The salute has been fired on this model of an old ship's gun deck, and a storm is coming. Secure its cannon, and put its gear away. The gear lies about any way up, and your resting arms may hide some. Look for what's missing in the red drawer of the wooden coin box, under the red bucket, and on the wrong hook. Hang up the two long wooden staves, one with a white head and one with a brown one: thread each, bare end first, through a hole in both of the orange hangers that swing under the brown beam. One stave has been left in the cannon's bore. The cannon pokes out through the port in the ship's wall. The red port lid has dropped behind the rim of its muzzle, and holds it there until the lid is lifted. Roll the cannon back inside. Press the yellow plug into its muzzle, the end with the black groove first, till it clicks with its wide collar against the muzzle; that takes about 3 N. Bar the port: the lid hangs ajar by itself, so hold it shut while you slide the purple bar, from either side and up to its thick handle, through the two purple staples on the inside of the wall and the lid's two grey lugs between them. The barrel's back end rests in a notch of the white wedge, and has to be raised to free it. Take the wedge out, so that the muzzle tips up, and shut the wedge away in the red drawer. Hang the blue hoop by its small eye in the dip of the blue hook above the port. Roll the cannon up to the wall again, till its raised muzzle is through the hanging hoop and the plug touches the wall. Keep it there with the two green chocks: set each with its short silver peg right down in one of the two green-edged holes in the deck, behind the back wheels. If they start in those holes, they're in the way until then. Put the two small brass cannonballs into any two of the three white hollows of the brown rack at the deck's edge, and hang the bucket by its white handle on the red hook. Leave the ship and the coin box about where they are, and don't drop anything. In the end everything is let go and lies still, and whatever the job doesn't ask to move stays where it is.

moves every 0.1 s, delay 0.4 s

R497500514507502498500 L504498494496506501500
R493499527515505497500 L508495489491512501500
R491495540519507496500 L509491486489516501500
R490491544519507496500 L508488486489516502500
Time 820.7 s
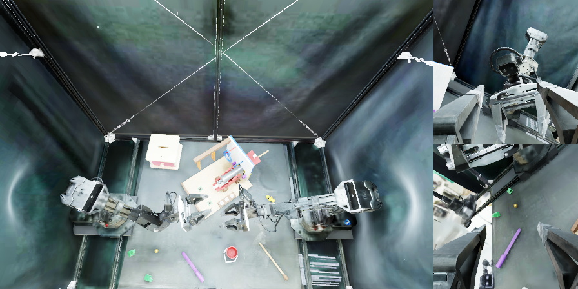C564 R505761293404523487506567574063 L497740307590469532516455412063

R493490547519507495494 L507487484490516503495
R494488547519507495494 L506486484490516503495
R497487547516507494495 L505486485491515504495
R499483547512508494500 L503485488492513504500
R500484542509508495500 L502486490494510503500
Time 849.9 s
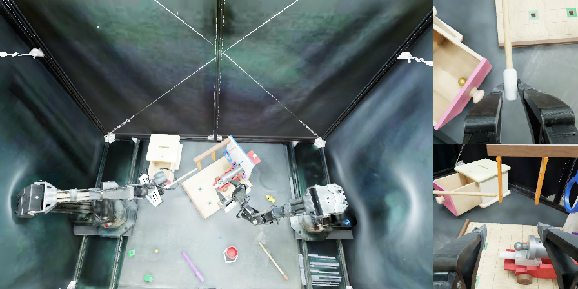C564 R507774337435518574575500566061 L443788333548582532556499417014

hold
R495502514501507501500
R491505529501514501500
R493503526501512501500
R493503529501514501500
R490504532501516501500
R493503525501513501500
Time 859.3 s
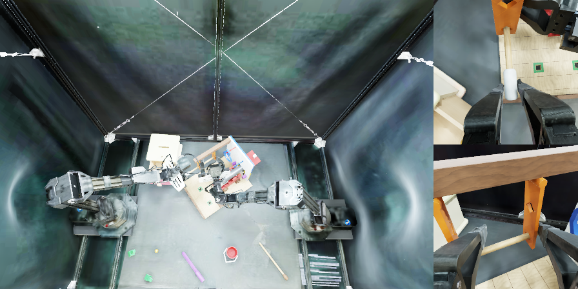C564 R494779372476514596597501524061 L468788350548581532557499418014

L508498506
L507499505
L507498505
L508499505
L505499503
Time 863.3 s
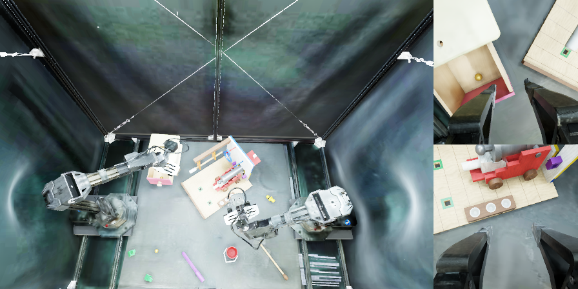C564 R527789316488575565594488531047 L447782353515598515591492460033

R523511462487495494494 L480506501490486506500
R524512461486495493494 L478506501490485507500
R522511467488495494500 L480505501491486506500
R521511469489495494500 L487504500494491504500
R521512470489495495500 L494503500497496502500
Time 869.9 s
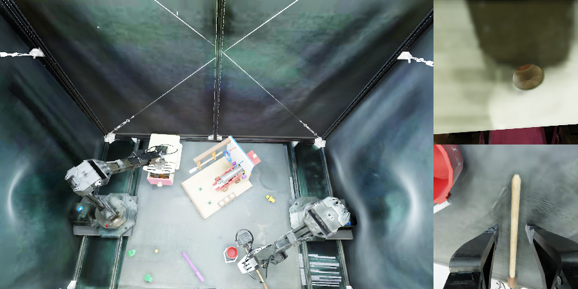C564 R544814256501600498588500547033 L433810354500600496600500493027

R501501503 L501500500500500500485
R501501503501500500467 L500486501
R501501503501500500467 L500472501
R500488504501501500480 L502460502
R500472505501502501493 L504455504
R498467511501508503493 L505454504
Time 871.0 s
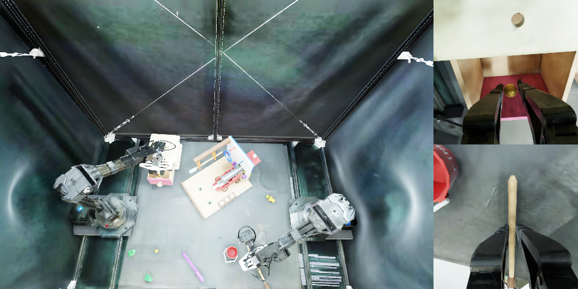C564 R545807259500600499592500539007 L432794353498600494600501492016

R496482526502520506493 L535479490504504498490
R496481526501520506493 L536481489504505498490
R497483524501518506493 L538487488504505498490
R497484523502517506493 L541492487504505498490
R498487518502513505493 L536496490504504498490
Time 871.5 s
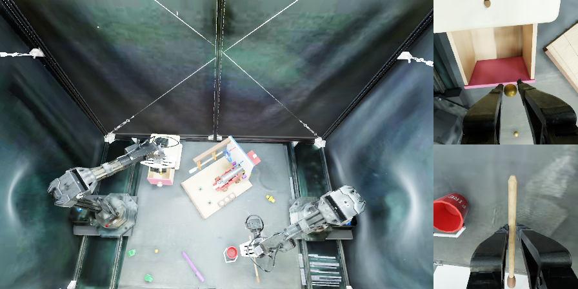C564 R543800270492600503599508508007 L440781350499600497599500489016

R498488517502512504493 L537498490504505498490
R498488517501513504493 L539499489504504498490
R498488518501513504493 L541500487504505498490
R498488518501513504493 L542500486504505497490
R498488518502513504493 L543500486504505497490
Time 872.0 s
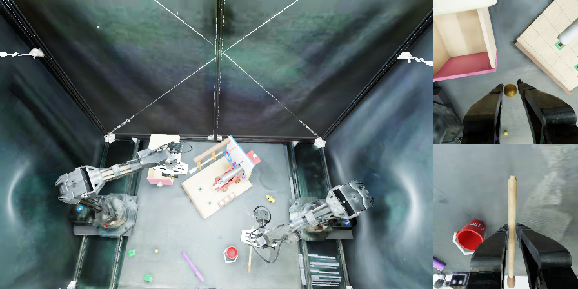C564 R542795279486599508597515483007 L454779344500600501598500482016

R498488518502513504493 L543501486505505497490
R499491512502508503493 L531499491504504498490
R498491513501509503493 L532498491503504498490
R498490515501511503493 L536499490503504497490
R498489518502513504493 L542500487504504497490
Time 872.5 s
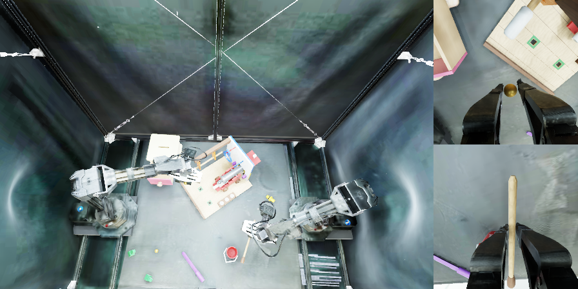C564 R541791285483598512591520464007 L469782338501600505597500476016

R498487519502514504493 L544501484504505497490
R497486520502515505493 L544502483504505497490
R497488518502513504493 L537501488504505497490
R497486520502515505493 L533503489504504497490
R496483522502517506493 L533505490504504497490
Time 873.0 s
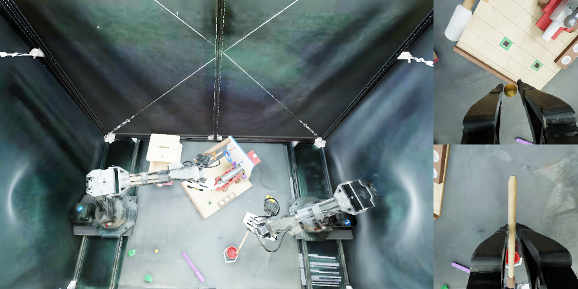C564 R541788292481597517581525448007 L485785332503600509595500469016

R494481526502520506493 L535507488503504497490
R494480527502520506493 L536507487503504497490
R494485517502513505493 L533511488503503497490
R495490508502505503493 L529513491503503497490
R496492502 L525512492503502496490
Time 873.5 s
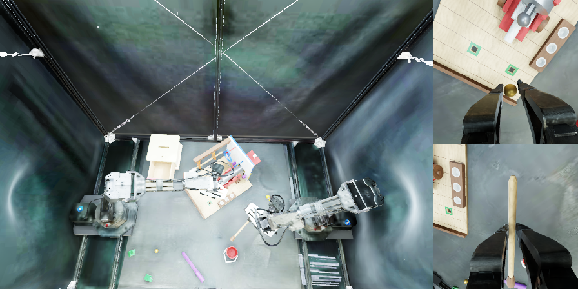C564 R541784302481595524563530429008 L498790327504599513593501463016

R495493500 L521508495502502496490
R496493500 L516501497502501496490
R496494500 L512500498501501497490
R497495499 L510500499501500497490
R498497499 L509500499501500497490
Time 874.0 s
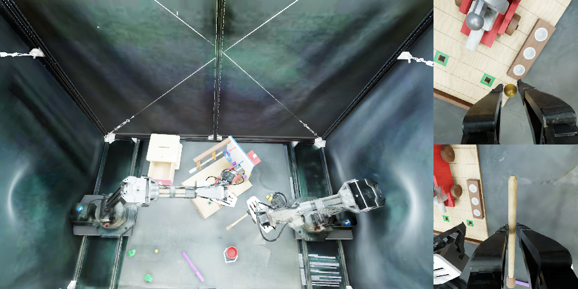C564 R540782306482594528554533423008 L508800323505599516591502459016

R498498499 L508499499501500497490
L507499500501500497490
L507499500501500497490
L505500500
L504498500
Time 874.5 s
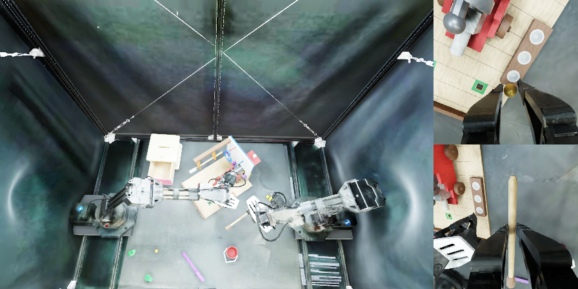C564 R539780306480594528553534423008 L509803322505599516591502459016

L503496499
L502495499
L502496499
L503494499
L502495499
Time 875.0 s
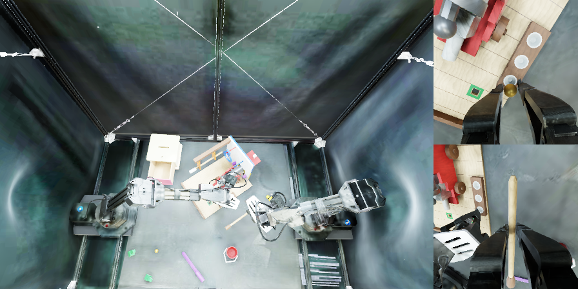C564 R539780306480594528553534423008 L510806323506598516591501459016

L502495500
L501495500
L501495500
L502495500
L501496500
L501496500
L501496500
L501497500
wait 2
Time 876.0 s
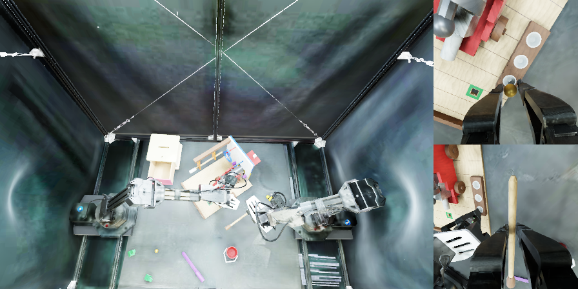C564 R539780306480594528554534423008 L511806322507598517591501459016

hold
L501503498
L503505497
L502505498
L502505499
L501509500
L501513500
L500514500
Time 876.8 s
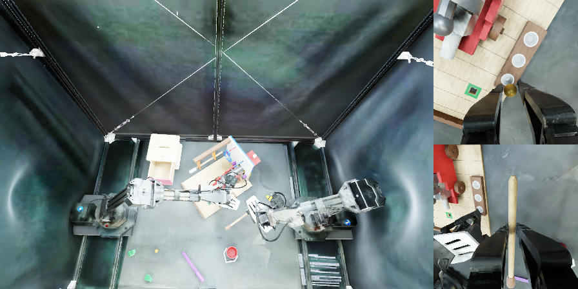C564 R539780306480594528554534423008 L511805322508598517591500459016

L498516500
L497515500
L496514500
L496513500
L496512500
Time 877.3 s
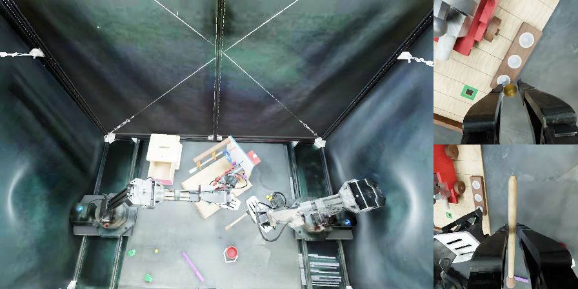C564 R539780306480594528554534423008 L513805322510598517591498459016

L497510500500500502514
L499505501500500501512
L499502501500500500510
hold
hold
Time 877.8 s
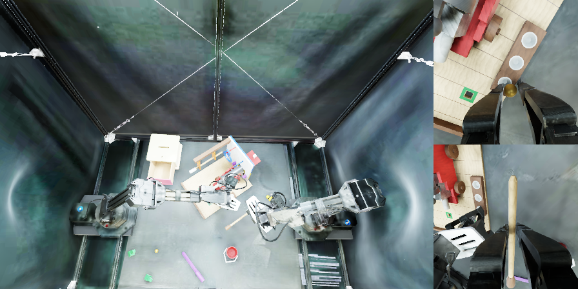C564 R539780306480594528554534423008 L512808322508598517591499459017

hold
L500484500
L500470500
L495455491503504497500
L493445481505508493500
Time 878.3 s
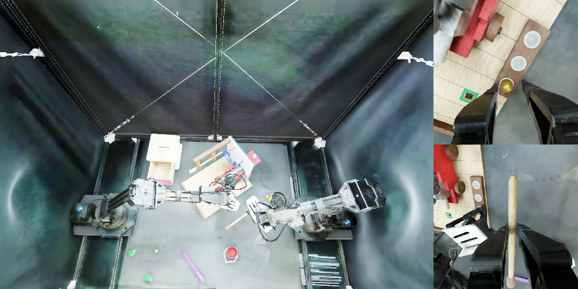C564 R539780306480594528554534423008 L511809321508598517591500459027

L484443469507513490505
L478448461509516490505
L476451460510517490505
L475453460510517490500
L479459464509515490500
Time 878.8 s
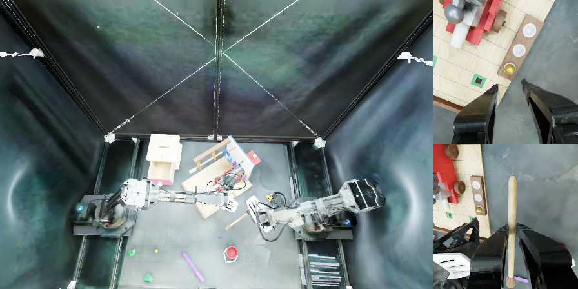C564 R539780306480594528554534423008 L507795317512597521588500453028

L484463467509514491500
L496471467509514491505
L506478467509514492505
L510485473507511494500
L516491480505508495500
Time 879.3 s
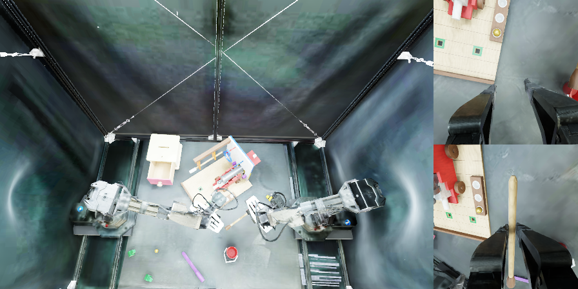C564 R539780306480594528554534423008 L498777300531590530574497432033

L521496486503505495500
L521500489503504496500
L519500490502503497500
L517498490501503497500
L515498492501503497500
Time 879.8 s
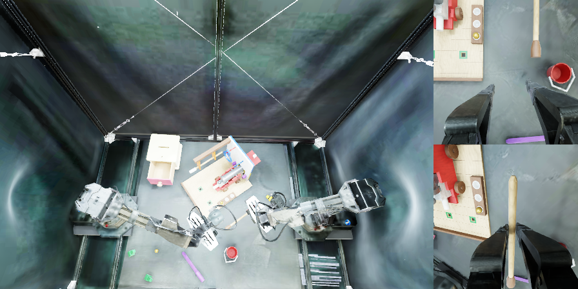C564 R539780306480594528554534423008 L500771289542585532563499422037

L513498493501502497500
L512498493501502498500
L512498492501502498500
L512498493501502498500
L509498495501502498500
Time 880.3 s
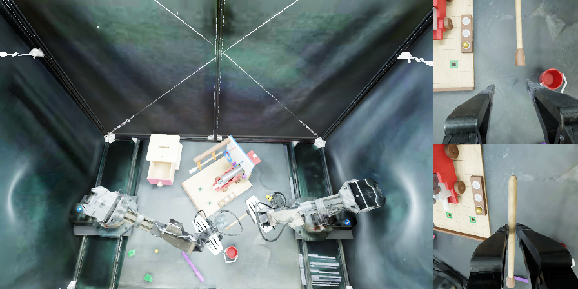C564 R539780306480594528554534423008 L506772286546582533559499420037

L507498496
L506496497
L505497497
L505497497
L505496497
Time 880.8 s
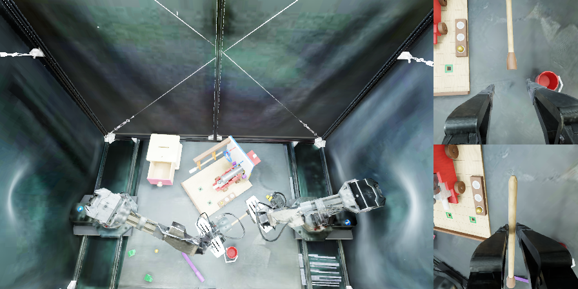C564 R539780306480594528554534423008 L508773285547582533558500419037

L503497498
L502498499
hold
hold
hold
hold
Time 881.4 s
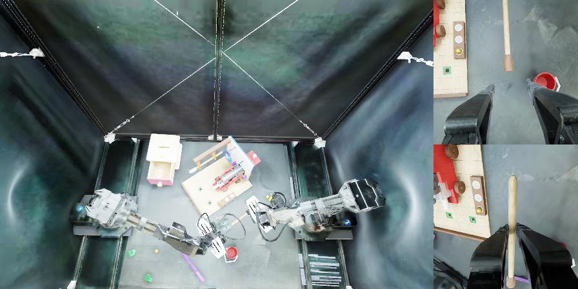C564 R539780306480594528554534423008 L509772284548581533558499418037

L505506504
L509512506
L511515507
L511512511
L509509510
L507507509
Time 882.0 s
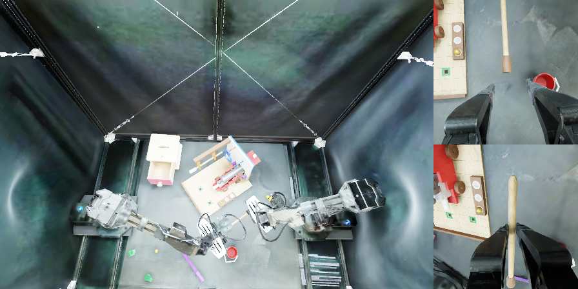C564 R539780306480594528554534423008 L511774283549581533557499418037

L506506508
L506507509
L506506509
L506506508
L505505508
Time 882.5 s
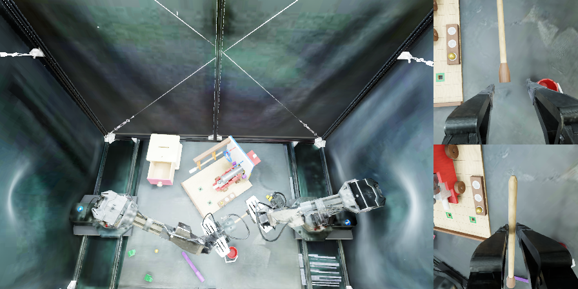C564 R539780306480594528554534423008 L514778285549581533556499417037

L503503506
L502500506
L501500506
L501500506
L501500506
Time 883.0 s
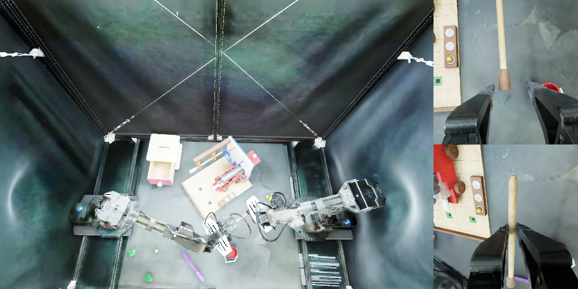C564 R539780306480594528554534423008 L516781286549581533556499417037

L501500505
L500500503
hold
L500500500500501500463
L500500500500501500463
L499500500500500500476
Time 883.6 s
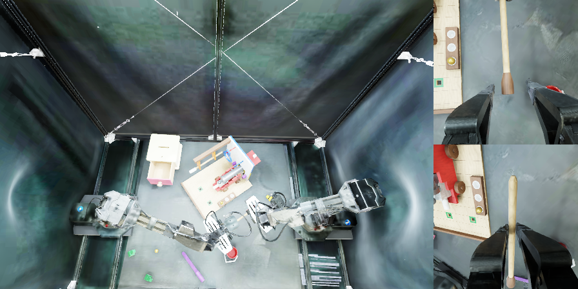C564 R539780306480594528554534423008 L516781288549581533557499418037

L499500499500500500487
L499500499500500500487
L499500499500500500487
hold
hold
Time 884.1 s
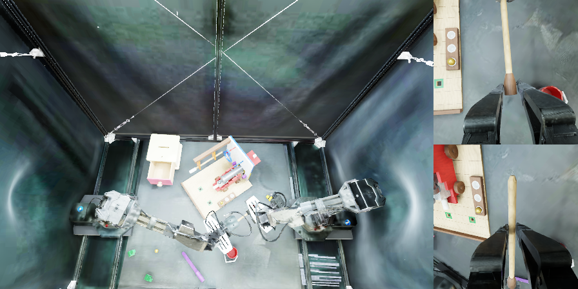C564 R539780306480594528554534423008 L516781288549581533557499418014

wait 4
R500500500499500500533
R500501500500500500533
R501500501500500500524
R501500501500500500506
hold
hold
hold
R502488499503498499500
R502474498506496498500
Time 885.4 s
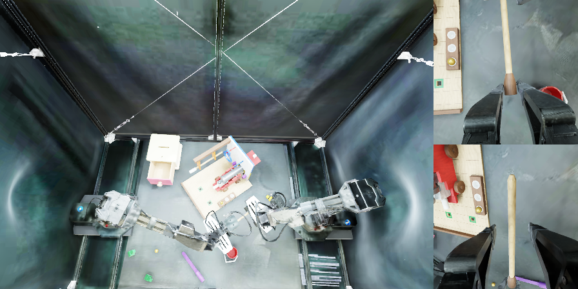C564 R539780306480594528554534423039 L516781288549581533557499418014

R498476500508493498500 L487499507
R494485501509491498500 L473498515
R491493504510490497500 L466494519
R493497503508493497500 L476495515
R492498503508492497500 L476496517
R491499504510491497500 L471498519
R490499506511490496500 L466497522
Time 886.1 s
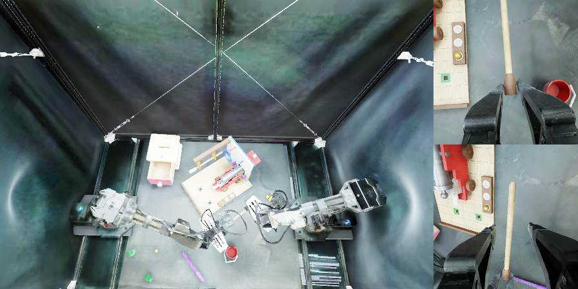C564 R538774308481591536560540431039 L508781291548581533556500417014

R492499503508492497500 L476498517
R492499504508492497506 L476499518
R490498504510490497506 L471500519
R489499505512489496500 L466500522
R492499503509492497500 L476501517
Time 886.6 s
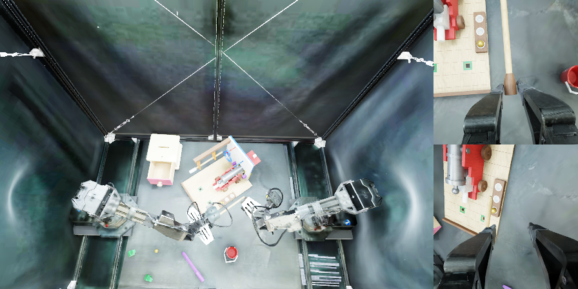C564 R536774311481587546568545443039 L496779297549581533557499418014

R491498503509492497500 L475501517
R490497505510491497500 L471502518
R489498505512489496500 L465501522
R492498503508492498500 L475503517
R492499503509492497500 L475503516
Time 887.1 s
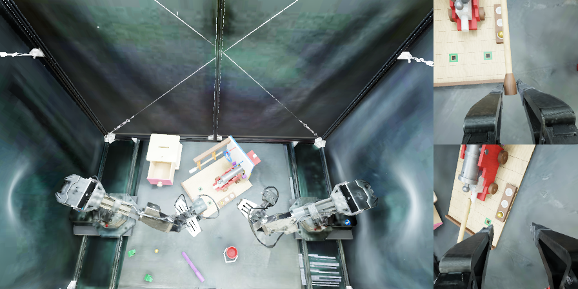C564 R533774313480582554575548455045 L485777303550581533557498418014

R491499504510491496500 L470504517
R490500506512489495500 L465503521
R493499503509492497500 L475505516
R493500504509492497506 L475505515
R493501505511490496506 L470505516
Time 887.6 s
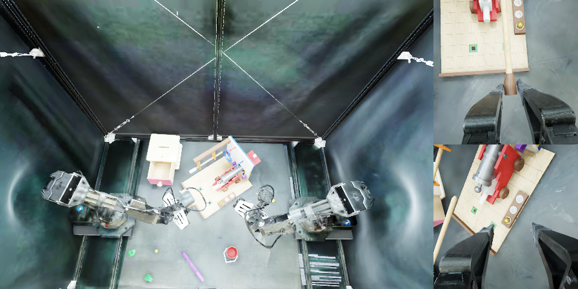C564 R529774317477575562581550470045 L473776310550580533557498418014

R491501506512489495500 L464504520
R494501503509492496500 L475506515500498503490
R494501503509492496500 L474506515500498503490
R493502505511490495500 L470506517500499503490
R491501506512489495500 L464505521500499503490
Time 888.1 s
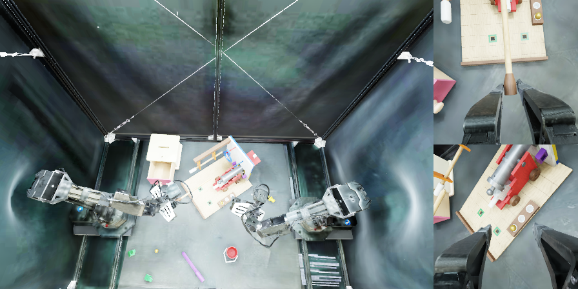C564 R525773320472566570586550488050 L458775318551580533556498417014

R494501504509492496500 L475506515500499503490
R493501506511491496500 L476506515499499503490
R491502510514489494500 L473506518499500503490
R493501507512490495500 L478506517499498503490
R492501509513490495505 L495507514498497503490
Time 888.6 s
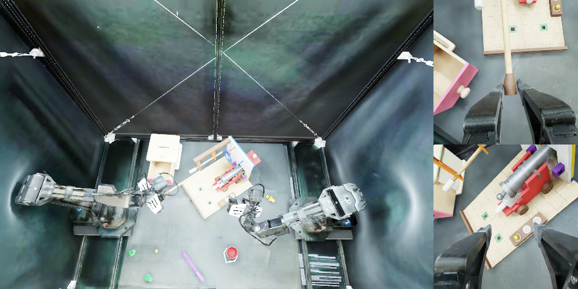C564 R522774323467558574589546504050 L446774325551579534557498418014

R490501512516488494505 L511507511498499503490
R488501515518486493505 L512506508499500503490
R487501515519486493500 L510503505
R487500515519486493500 L507501502
R487501515519485493500 L506501501
